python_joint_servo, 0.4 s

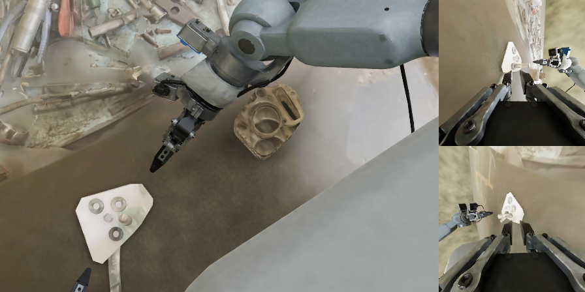R joints -37 60 -41 66 73 -41 -30, 283 44 67, -21 79 -57, 29 -51 -81, 17. L joints 100 -58 -29 -74 -63 26 48, 194 233 65, 53 -71 -47, 13 -49 87, 17. Camera 110 36 1178, 13 -8 -99, -55 -84 0
right.servo_j([-0.639, 1.042, -0.722, 1.156, 1.280, -0.724, -0.530])
right.gripper.move(0.017)
left.servo_j([1.748, -1.011, -0.507, -1.291, -1.096, 0.448, 0.835])
left.gripper.move(0.017)

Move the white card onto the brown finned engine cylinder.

right.servo_j([-0.527, 1.141, -0.897, 0.929, 1.316, -0.700, -0.717])
left.servo_j([1.659, -0.984, -0.416, -1.151, -1.147, 0.471, 0.920])
